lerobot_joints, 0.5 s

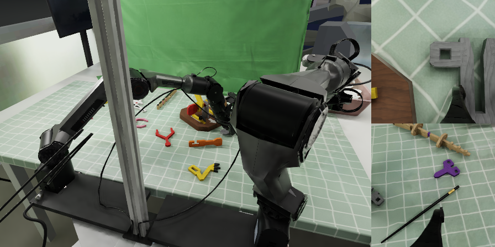R joints -28 56 -43 28 38 -37, 279 -370 227, 75 -8 -66, -10 -100 0, 74. L joints -49 140 -119 6 44 -10, 399 -148 18, 36 -34 -87, -70 -71 -1, 32. Camera -390 -207 531, 81 25 -54, 29 -96 0
{"right_j1.pos": -27.6, "right_j2.pos": 55.6, "right_j3.pos": -43.0, "right_j4.pos": 28.3, "right_j5.pos": 37.9, "right_j6.pos": -37.4, "right_grip.pos": 74, "left_j1.pos": -49.3, "left_j2.pos": 140.4, "left_j3.pos": -119.0, "left_j4.pos": 5.8, "left_j5.pos": 43.8, "left_j6.pos": -10.0, "left_grip.pos": 32}

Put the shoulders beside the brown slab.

{"right_j1.pos": -27.6, "right_j2.pos": 55.6, "right_j3.pos": -43.0, "right_j4.pos": 28.3, "right_j5.pos": 37.9, "right_j6.pos": -37.4, "right_grip.pos": 74, "left_j1.pos": -49.0, "left_j2.pos": 140.1, "left_j3.pos": -119.1, "left_j4.pos": 5.3, "left_j5.pos": 41.6, "left_j6.pos": -9.3, "left_grip.pos": 0}
